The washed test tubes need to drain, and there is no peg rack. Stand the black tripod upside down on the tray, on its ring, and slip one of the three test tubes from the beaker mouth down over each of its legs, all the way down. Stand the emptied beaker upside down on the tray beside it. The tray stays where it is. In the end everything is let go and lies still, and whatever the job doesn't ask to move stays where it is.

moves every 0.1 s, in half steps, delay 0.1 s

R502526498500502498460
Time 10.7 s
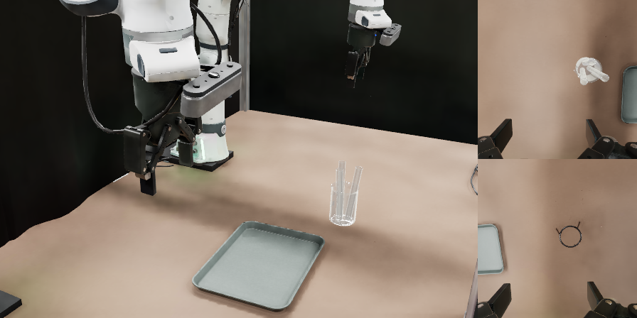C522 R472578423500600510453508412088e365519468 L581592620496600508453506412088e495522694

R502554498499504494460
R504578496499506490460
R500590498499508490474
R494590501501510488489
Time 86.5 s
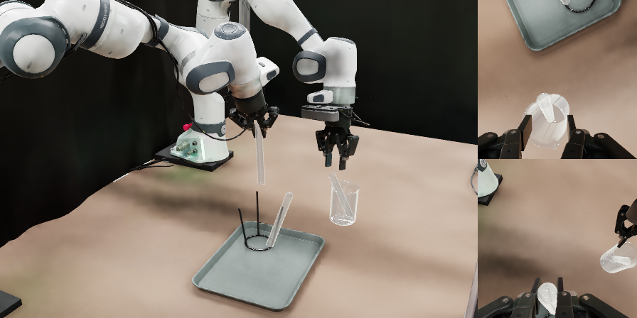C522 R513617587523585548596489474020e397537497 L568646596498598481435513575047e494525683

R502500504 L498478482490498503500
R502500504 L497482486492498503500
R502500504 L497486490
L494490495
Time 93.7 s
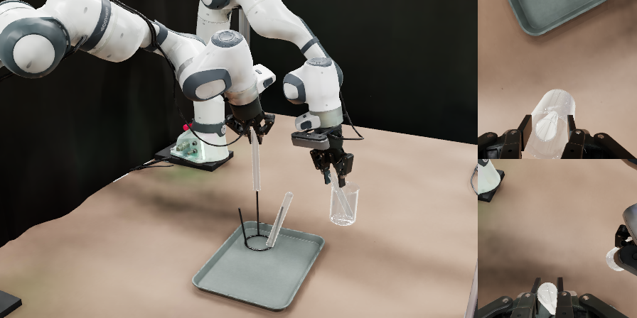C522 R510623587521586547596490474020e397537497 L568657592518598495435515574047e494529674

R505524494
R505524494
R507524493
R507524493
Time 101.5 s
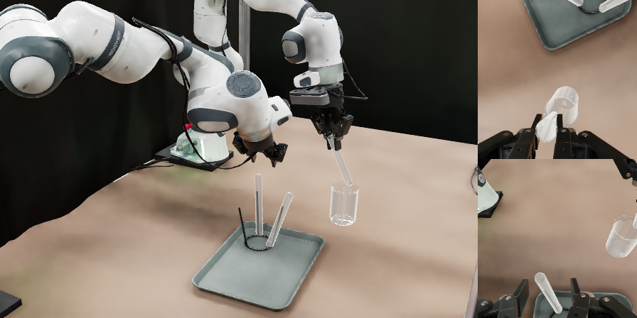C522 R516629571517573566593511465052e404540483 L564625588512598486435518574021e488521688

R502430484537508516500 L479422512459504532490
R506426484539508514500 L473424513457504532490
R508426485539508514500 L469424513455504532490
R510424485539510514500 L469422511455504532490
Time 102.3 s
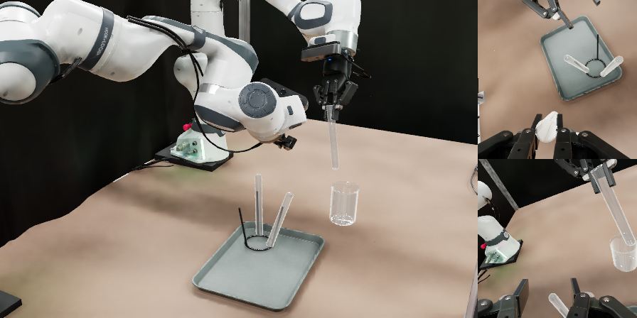C522 R520609563515549586584539463052e403539472 L559603586481581445431529567021e485518700

R517426488541510512500 L471422507454502534490
R520428486541510514500 L473420507453504531490
R522428486541512514500 L473420507453504531490
R524428486543512514500 L475418506453502531490
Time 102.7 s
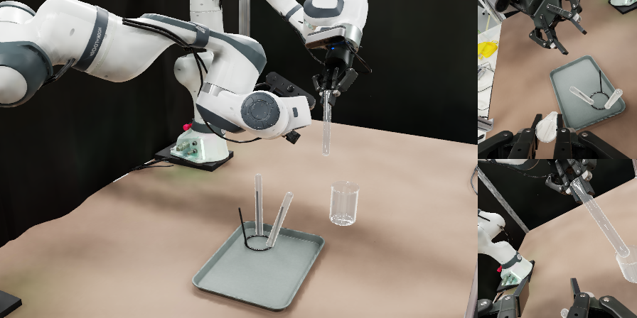C522 R522599559517535592580550466052e402539469 L556592585467563430428532562021e485518703

R526428487543512516500 L475418506452502533490
R526428487542512518500 L475418506452502533490
R528428485544514519500 L477418508452502533490
R528428485544514519500 L479422506452502533490
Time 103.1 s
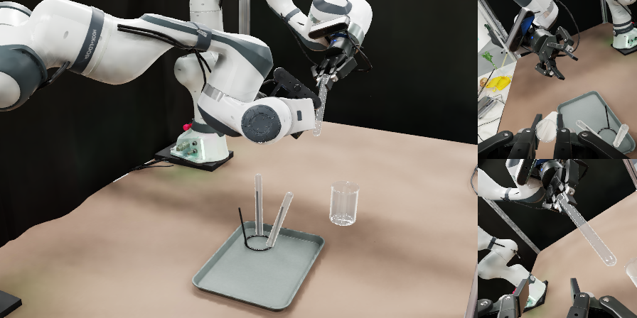C522 R525589556520520596574561472052e402539465 L552581585457539419425534556021e486518704

R528428485544514519500 L481424504454502534490
R528428483542514518500 L486426503454502534490
R528428483542514518500 L488428501454502534490
R528428483542512518500 L492430501454502534490
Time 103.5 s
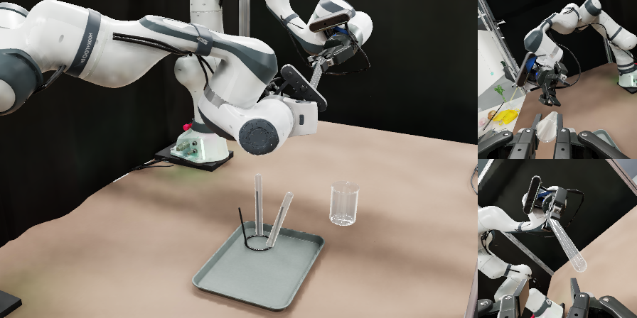C522 R529579552525504597567572479052e401539462 L549568585450512414421534551021e488518704

R528428483542512518500 L492432501454500534490
R532436499535510516500 L498456504467498525490
R535442516525508511500 L504478504480498514490
R535458536517506506500 L507492507491498509490
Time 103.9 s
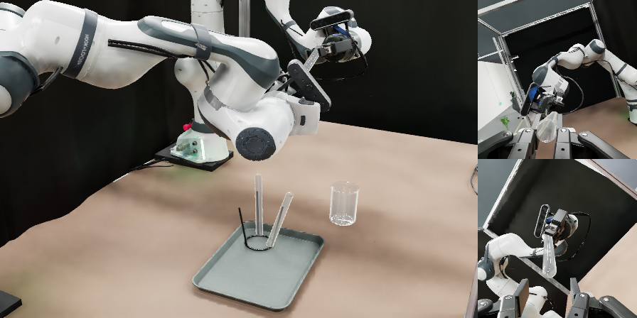C522 R531570551529492595561578488052e401540461 L547561584448491415418532546021e489519702

R534472546514506505500 L509492509493496505490
R532488545510506505500 L509494507495496506490
R530496543508506505500 L509494507495496506490
R530498537508506505500 L505498507498498504490
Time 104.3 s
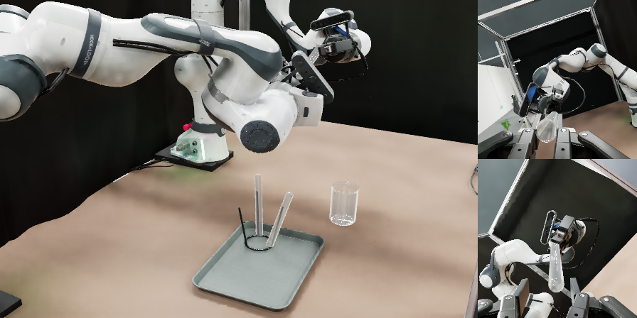C522 R533566556529490595561579490052e403541462 L547560584449489415417532545021e490519702

R529498531508506505500 L502500504
R527498527508506505500
R526498525506506505500
R525498527506506505500
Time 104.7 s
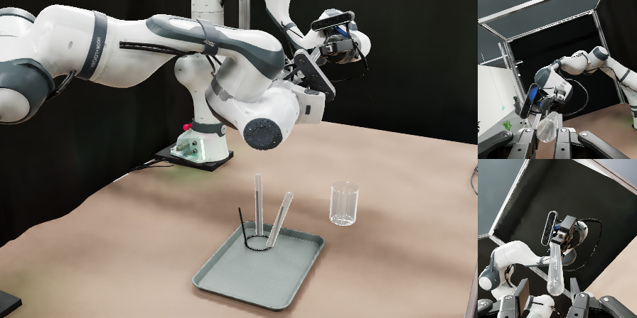C522 R534566559529489595561579491052e405542463 L548560585450488414416531545021e490519702

R525500529506506505500
R523500527504506504500
R520502520504506504500
R518504516504506504500
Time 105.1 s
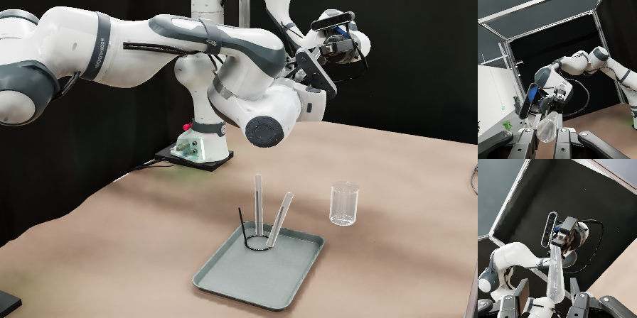C522 R535565561529489595561579491052e406543464 L548560585450488414416531545021e490519702

R517504512504506504500
R517506510504504504500
R517506510504504504460
R515504510504504502460
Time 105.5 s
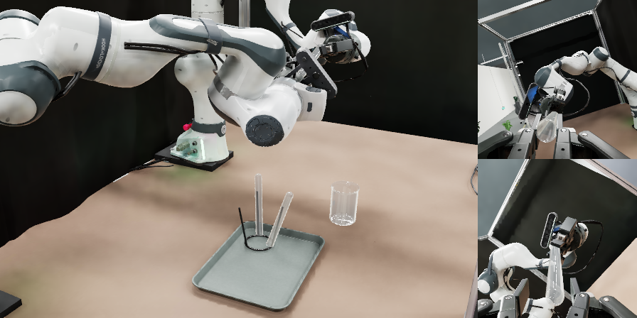C522 R536565561530489595560579490051e406544465 L548560585450488414416531545021e490519702

R511502507504504502460
R506500505502502500466
R502498500502502500480
R500498500500502498480
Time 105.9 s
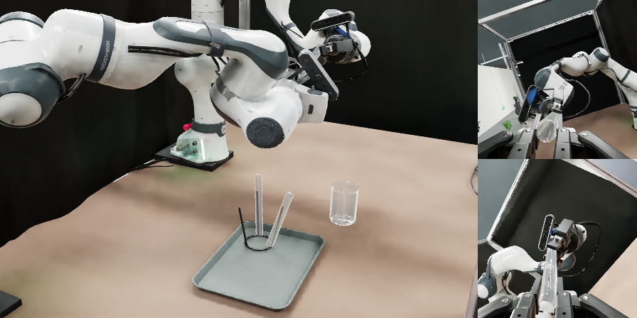C522 R538566562531488594559580491020e407544465 L548560585450488414416531545021e490519702

R500498500500500498480
hold
hold
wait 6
L498500498500500500525
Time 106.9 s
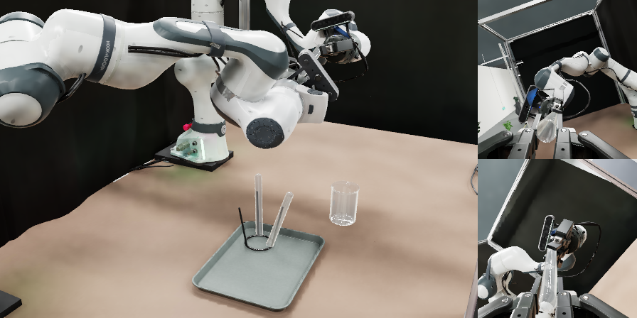C522 R538566562531488594559580491020e407544465 L548560585450488414416532544021e490519702

L498500498500500502525
L498500498500500502525
L502500500500498502515
R498504498 L510500505
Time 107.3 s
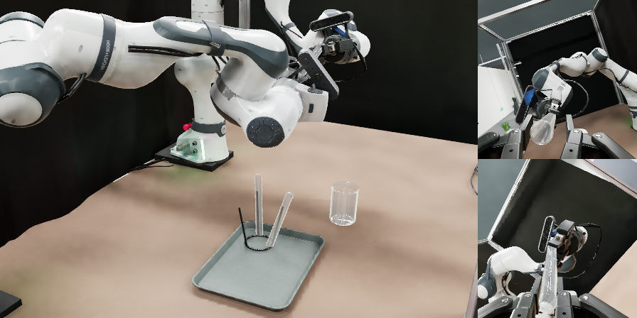C522 R538565563531488594560580491020e407544466 L546560584449488415417532546046e490519702

R498504498 L513500507
R498504498 L511498507
R498502498 L509498509
R496502500 L505500507
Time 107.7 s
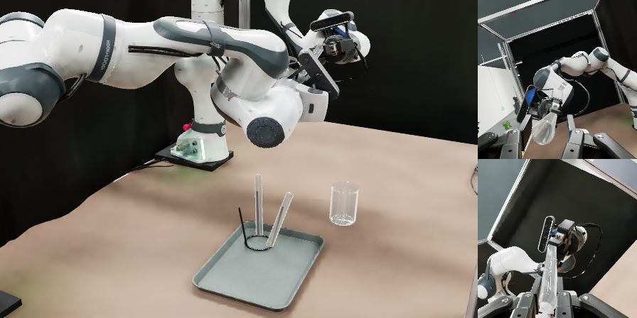C522 R538566562531488594560580491020e407544466 L547560584450488414416532544046e490519702

L502500504
hold
L496498502
L508500521
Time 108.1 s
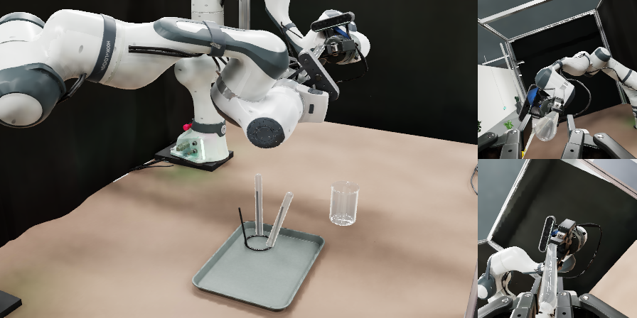C522 R538566562531488594560580491020e407544466 L548560585451487414416531544046e490519702

L520502540
L532506562
L538512578
R483516494487502507490 L540528582515502493495
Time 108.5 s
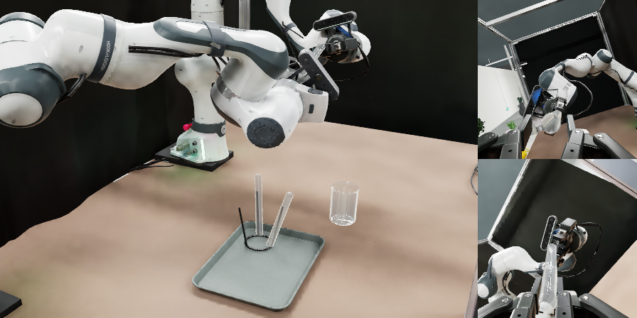C522 R538566563531488594560580491020e407544466 L553559591453485413414531541046e490519704

R469530491475502511490 L538544580529502487495
R451546485462504518490 L530566561540500482495
R436556479449506523490 L524576543548498481500
R426560474441506524490 L516588522552496479500
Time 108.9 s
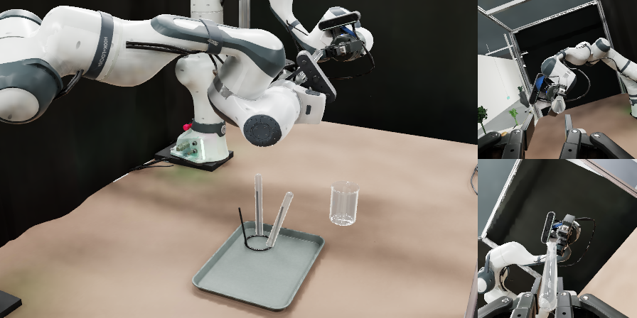C522 R535570563532497595555582484020e404541467 L559567601455500411415530543041e489519706

R421562470437508526490 L511594507552496479500
R421562466437508526490 L506598499552496479500
R423564464437510524490 L502602496552494479500
R427564464439510524490 L500604498552494479500
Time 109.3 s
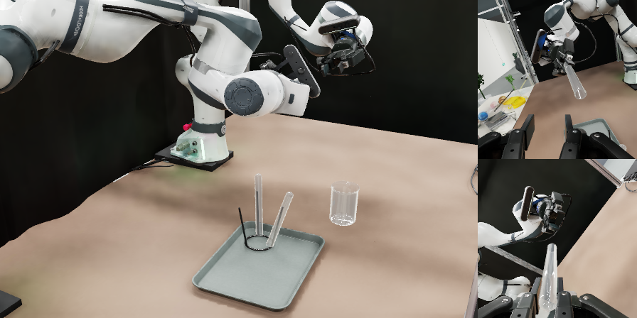C522 R525578560531526592546580462020e394532471 L562581602461526412415527546041e487518708

R429564467439510522490 L500604500552494479500
R431562467441510522490 L500602502552494479500
R433560467442510520490 L502600504552494479500
R435556465442510518490 L504598504552494479500
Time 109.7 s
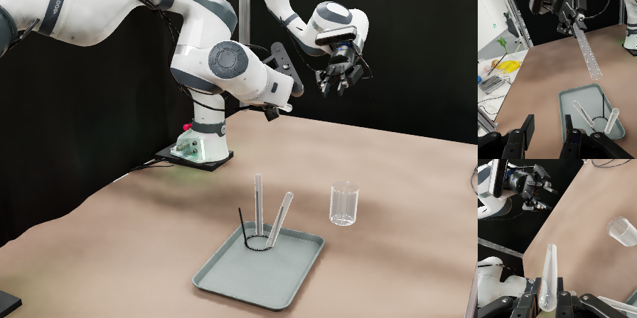C522 R515588558527552581536573441020e386527476 L562596601469550419415523547041e485518708

R437554463442512518490 L504598504550494479500
R437552463444512516490 L506598503550494479500
R437548463444512516490 L508598503550494479500
R438548461444510516490 L510600503552494479500
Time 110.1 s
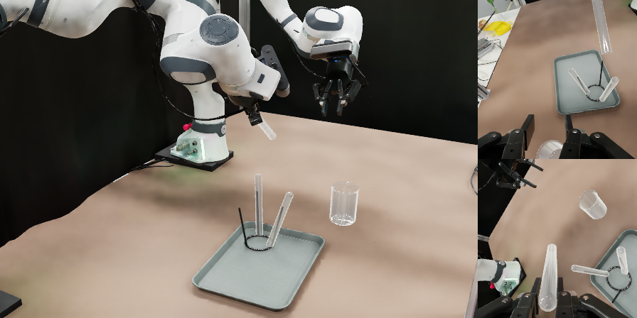C522 R507597555521574564527558423020e381524479 L563610601479570432415520548041e484518706

R436546461444508516490 L514602499552494479500
R436544461446508517490 L518606498552494479500
R438542461446508517490 L521608494552494479500
R438542461446508517490 L523610494552494479500
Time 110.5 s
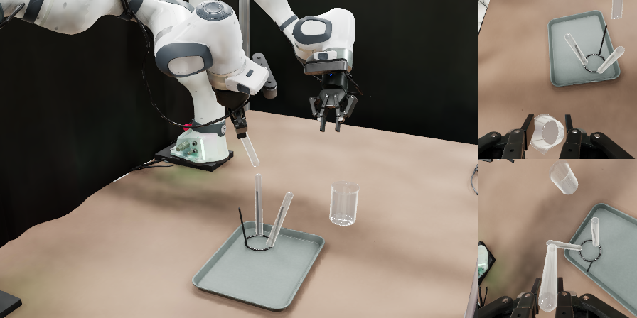C522 R497606552513590542521539410020e379523482 L563623602489586451414516548041e485518702

R440540462446508517490 L525610493550494479500
R453538467453508511490 L525602493548494479500
R471534473463508506490 L525590491542496480500
R486532478472506503490 L525576489536496484500
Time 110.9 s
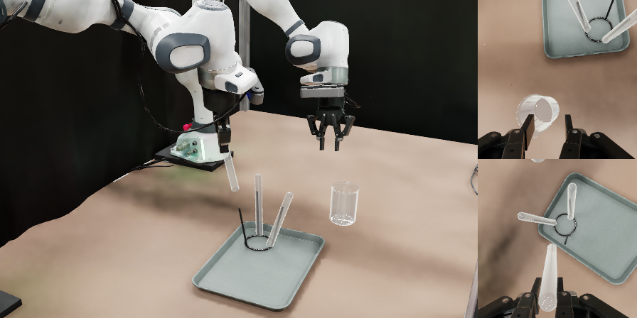C522 R487614549504598520516519403020e378523484 L564638602499596472413513547041e488520694

R500524484480504502490 L526550487525500489500
R507516487486504499490 L527542489523500490500
R513506489490502497490 L529536491521500490500
R515498491492502495490 L527534493521500490500
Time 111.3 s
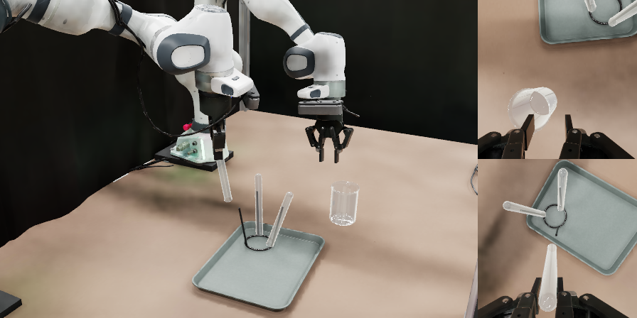C522 R485618547502599515515514402020e379524484 L564644602503598481412512546041e490522689

R515494491492502495490 L523534492521502490500
R515492493492502495490 L523532492519502490500
R512492497494502495490 L523532492519502492500
R510492501 L525530494519502492500
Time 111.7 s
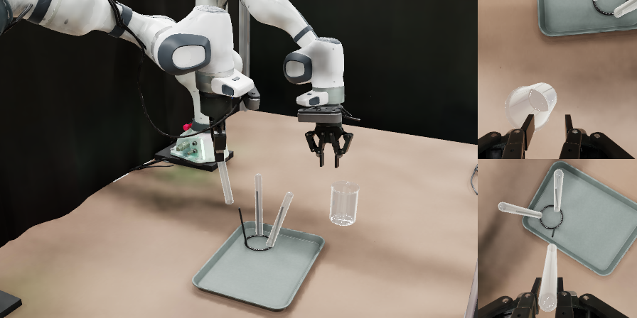C522 R486617546504599512514511402020e380524485 L564648601506599487412511546041e491523686

R506494501 L527530495519502492500
L526522497517502492500
L524516498515502493500
L524512498513502495500
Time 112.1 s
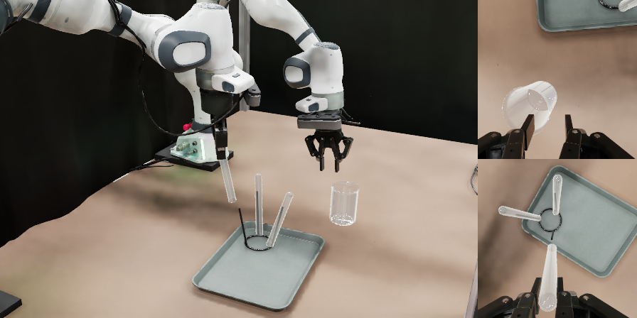C522 R487616546505599511514510402020e380524485 L565650601508599491411511545041e492524684

L522508500511504495500
L522508502511504495500
L522508502511504495500
L518508500508502497500
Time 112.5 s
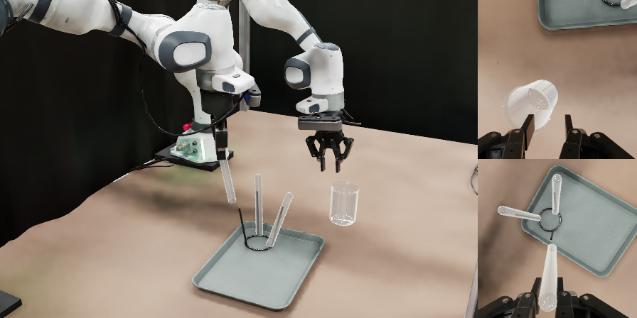C522 R487617546504599511514510402020e380524485 L566650601509599493412511546041e492524682

L512508497506502499500
L506506497
L502502498
hold
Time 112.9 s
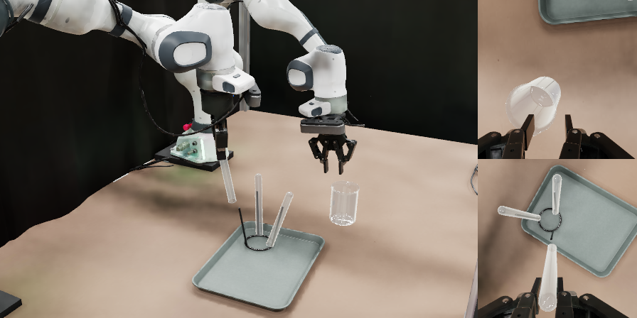C522 R487617546504599511514510402020e380524485 L568652600510599495412511547041e493525680

L498496502
L498496504
L498496504
L498496504
L496496504
L496496504
L496496504
L496496504
L496496504
L496498504
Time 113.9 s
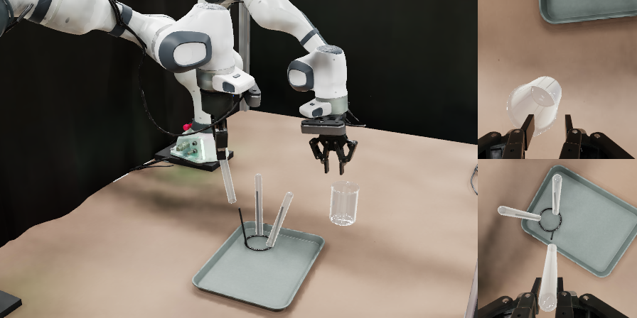C522 R487617546504599511514510402020e380524485 L568651600510599495412511547041e493526680

L496500504
L496500504
L498502502
hold
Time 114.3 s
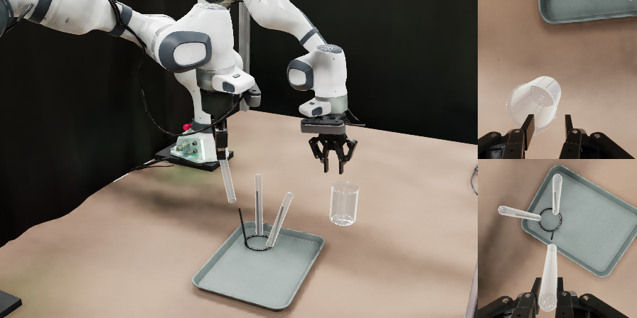C522 R487617547504599511514510402020e380524485 L568651601509599495412510547041e493525681

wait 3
R508502501 L500522498
R516502504 L498542498
R523506506 L500560498
R525508509 L503570494
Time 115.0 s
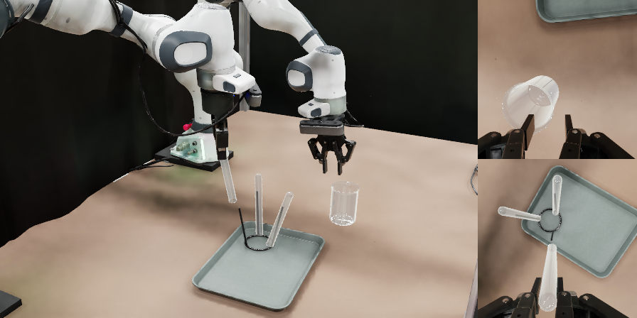C522 R488617546505599511515510402020e381524485 L567654602509599496412510547041e493526680

R523510510 L505564488
R517512510 L507558487
R511514509 L508550485
R507514509 L510544485
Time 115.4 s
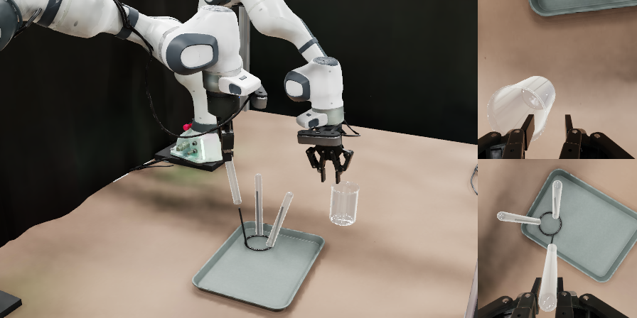C522 R491618547504599511515511402020e384526484 L566661603510599496413510548041e495527677

R507512509 L508540485
R507508509 L508532485
R507504509 L508530485
R505502507 L508530485
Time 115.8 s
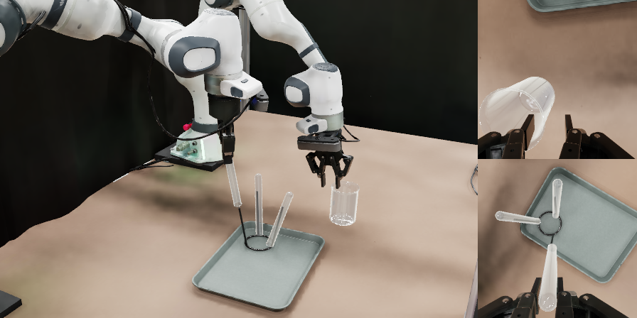C522 R491620547503599511515511402020e385526485 L567664603510599497413511548041e496529675

R505502507 L508534485
R503502506 L508534485
R504502504 L506530484
R504502500 L506524484
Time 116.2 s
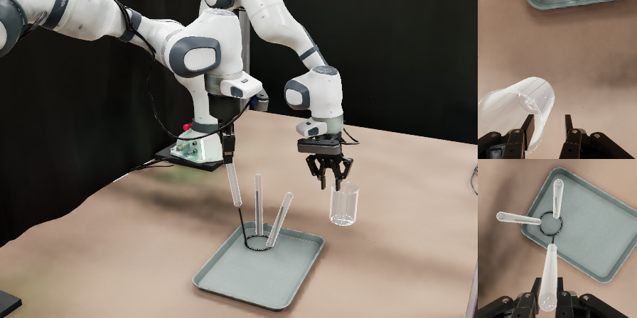C522 R491620548504599511514510402020e385527485 L567666603510599497413511548041e497529674

R504500498 L506518484
R504500496 L506516484
L506514484
L506514484
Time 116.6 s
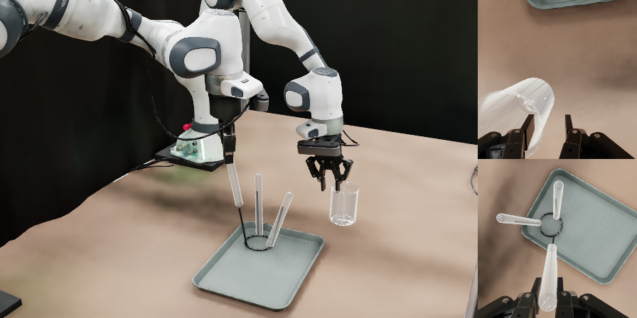C522 R492620548504599511514510402020e385527485 L567667602510599496412511547041e497530673

L507512489
L507506491
L505502494
L502498496
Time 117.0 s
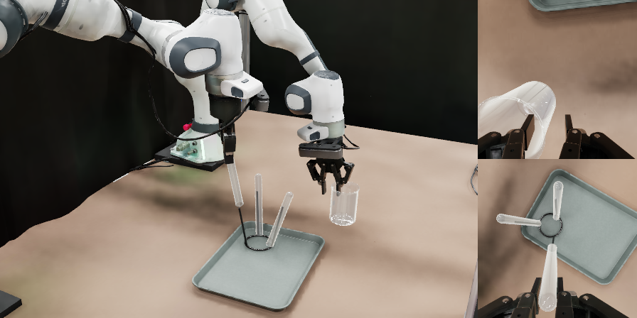C522 R492620548504599511514510402020e385527485 L568669601509599495412511547041e498531672

hold
L498496502
L498498504
L498498504
L498498504
L498498504
L498498504
L498498504
L498498504
L496498504
L496498504
L496498504
L498498504
L498498502
L498498502
R500506500 L498498502
R502512502
R502516502
R502522502
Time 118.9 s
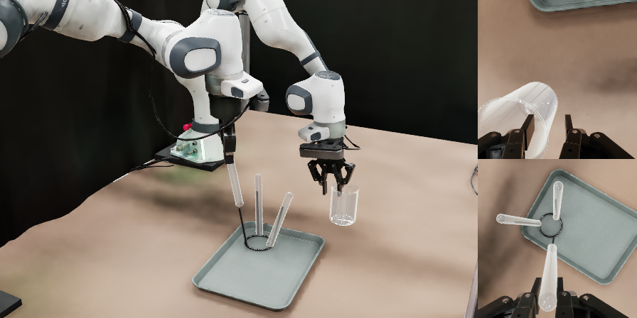C522 R492620548504599511514511402020e386527485 L568669600509599495412511547041e498531672

R502526502
R502526502
R502526502
R500526502
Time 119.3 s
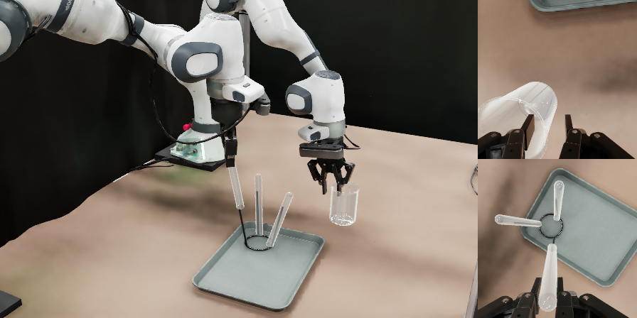C522 R493623548504599512514511402020e387528485 L568669601509599495412510547041e498531672

R500526502
R500526502
R500526500
R498526500
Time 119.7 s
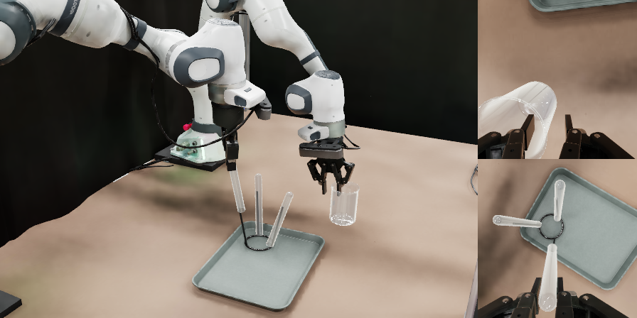C522 R493626549504599512515511402020e389529485 L568669601509599495412510547041e498531672

R498526500
R498526500
R498526500
R498528502
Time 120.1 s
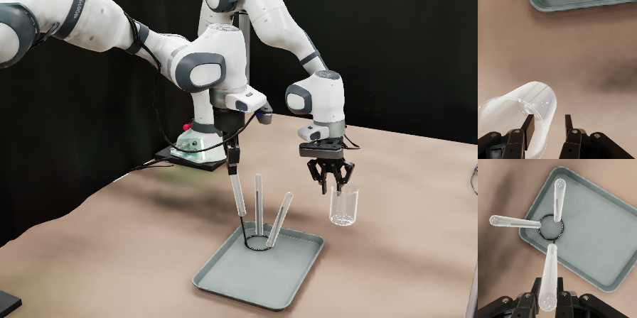C522 R494628549504599512515511402020e390529485 L568669601509599495412510547041e498531672

R498528502
R498528502
R496526500
R496526500
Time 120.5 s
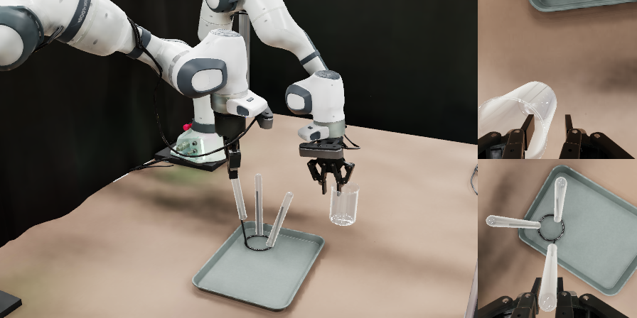C522 R495631550504599512516511402020e392530485 L568669601509599495412510547041e498531672

R496526500
R498526500
R498526502
R498526502
